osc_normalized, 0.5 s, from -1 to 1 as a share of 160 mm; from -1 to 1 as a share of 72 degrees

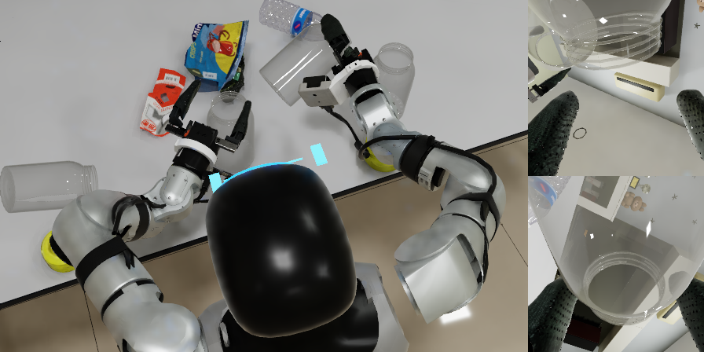R 468 -210 188, 100 1 -7, 6 42 91, 69. L 404 -3 180, 78 -62 11, 60 79 16, 73. Camera -213 107 967, 50 -15 -85, -28 -96 0

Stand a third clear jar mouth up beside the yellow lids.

[-0.166, 0.040, -0.103, -0.610, -0.025, -0.078, -0.52, 0.072, 0.340, -0.058, -0.160, 0.360, 0.276, -1.00]
